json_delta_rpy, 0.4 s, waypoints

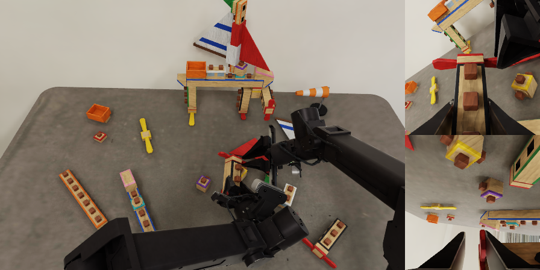R 419 -106 124, 17 76 -62, -98 10 -15, 19. L 346 -69 138, 94 22 -27, 2 -81 -59, 31. Camera 6 11 716, 65 0 -76, 2 -100 1

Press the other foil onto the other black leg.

{"right": {"position": {"x": -7.3, "y": -13.9, "z": 13.1}, "rotation": {"roll": 0.5, "pitch": 0.1, "yaw": 0.9}}, "left": {"position": {"x": 0.9, "y": 0.6, "z": 1.3}, "rotation": {"roll": -0.1, "pitch": 0.1, "yaw": -0.3}, "grip": 0.00}}
